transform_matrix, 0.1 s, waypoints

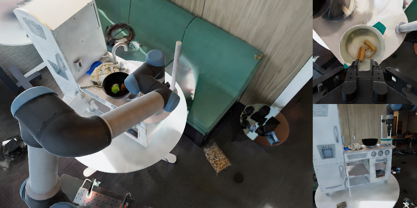R 646 -107 577, 2 -2 -100, 68 -73 3, 25. Camera 52 -321 1535, 49 18 -85, 35 -94 0
matrix: 0.729 0.685 0.016 0.646 0.685 -0.729 -0.020 -0.107 -0.002 0.025 -1.000 0.577; gripper: 0.025

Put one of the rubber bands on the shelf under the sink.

matrix: 0.753 0.658 0.018 0.646 0.658 -0.753 -0.027 -0.107 -0.005 0.032 -0.999 0.571; gripper: 0.018
